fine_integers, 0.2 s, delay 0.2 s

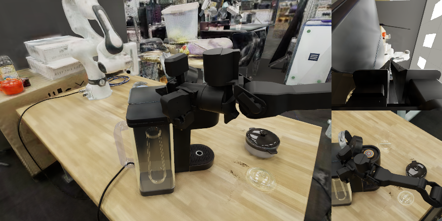R 625 325 339, 97 21 -12, 11 7 99, 0. Camera 255 582 536, 69 -51 -50, -62 -79 -5
62492,32475,33898,11364,14822,12707,0

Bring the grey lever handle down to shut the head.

62430,31412,35116,11638,15021,12911,0
